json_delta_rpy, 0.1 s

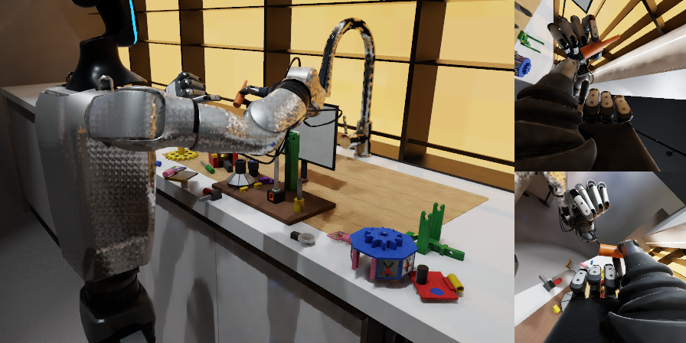R 325 46 233, -43 81 40, -38 -57 73, 14, tips -4 -81 140, -3 -111 141, 3 -82 91, 19 -84 92, 32 -91 85. L 265 50 223, 80 -58 -16, -32 -64 70, 30, tips -3 81 138, -2 125 140, 6 89 85, 19 95 84, 32 100 78. Camera -221 -670 378, 60 73 -33, 77 -64 0

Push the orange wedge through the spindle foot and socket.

{"right": {"position": {"x": -0.6, "y": 0.5, "z": 1.1}, "rotation": {"roll": 0.9, "pitch": 0.9, "yaw": 0.1}, "grip": 0.00}, "left": {"grip": 0.34}}
